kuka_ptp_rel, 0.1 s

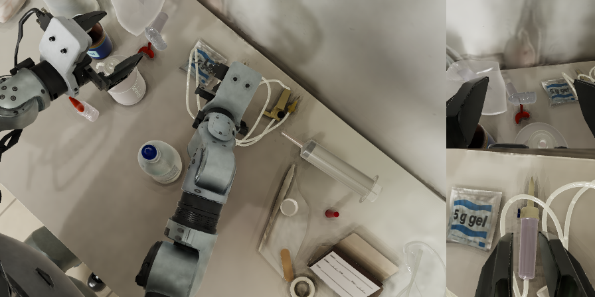R joints -64 11 2 38 21 51 -9, 386 56 21, 59 37 -72, 29 -93 -25, 20. L joints -12 32 20 -50 -49 66 20, 307 195 155, 94 -4 -33, -8 -99 -9, 74. Camera 225 -96 746, 11 12 -99, 69 -73 -1

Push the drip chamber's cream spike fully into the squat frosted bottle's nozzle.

R: GRIP(18.5)
L: PTP_REL {A1 2.92, A2 -4.11, A3 -1.54, A4 -2.64, A5 1.29, A6 -0.10, A7 3.81}
L: GRIP(81.1)
